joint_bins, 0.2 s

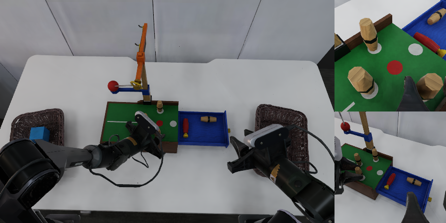R joints 39 35 -32 -26 37 28, 212 -212 318, 77 35 -53, 41 -91 -1, 37. L joints -43 107 -38 1 -28 1, 311 12 125, 58 -55 -60, -70 -72 -2, 37. Camera -20 -15 884, 48 -1 -88, -1 -100 1

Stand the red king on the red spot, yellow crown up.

134 133 128 129 124 132 97 128 120 131 129 134 126 97
